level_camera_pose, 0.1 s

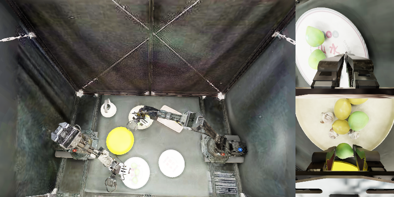R -76 1196 406, -28 96 -7, 77 18 -61, 38. L -140 1235 65, 40 89 -22, -87 45 19, 0. Camera 1252, 0 89 45, 100 0 0
R481799351472596493577518439038 L465809266540589478413545519000

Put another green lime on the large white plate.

R482794352472596493576518438000 L464810267538590479412542520000
